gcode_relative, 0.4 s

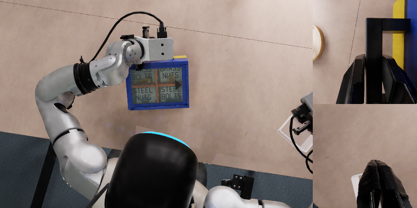R 285 -286 108, 35 45 -82, 77 -63 -2, 0. L 345 100 111, 53 -32 -78, -84 -32 -44, 17. Camera 56 7 920, 17 6 -98, 30 -95 0

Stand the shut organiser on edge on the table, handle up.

T2 G91 G1 X-1.7 Y3.8 Z20.7 A4.4 B-15.1 C-5.6 S0.0
